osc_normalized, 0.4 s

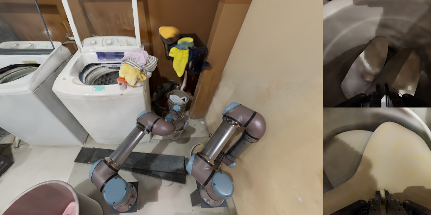R 359 -462 185, 0 0 -100, 100 -10 0, 9. L 689 -145 200, -9 1 -100, -24 -97 2, 9. Camera -122 58 1420, 68 -4 -73, -5 -100 1

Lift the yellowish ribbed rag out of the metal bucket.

[0.000, 0.000, 0.000, 0.000, 0.000, 0.000, 1.00, -0.008, 0.001, 0.687, 0.000, 0.000, 0.000, 1.00]
